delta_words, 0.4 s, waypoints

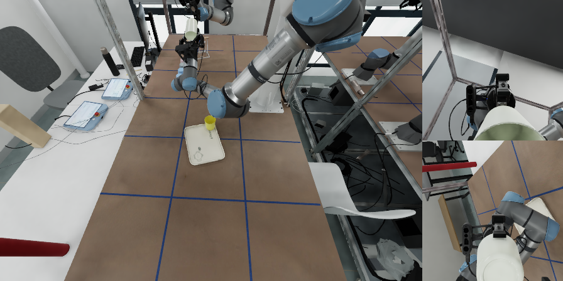R -106 361 1082, -3 53 -85, 34 80 49, 88. L -109 396 1023, 4 -53 85, 94 -26 -21, 76. Camera 914, -1 82 58, 100 1 0

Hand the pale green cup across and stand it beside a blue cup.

R left 2 down 4 near 8 tipaway 0 close 1 L up 6 away 9 close 39
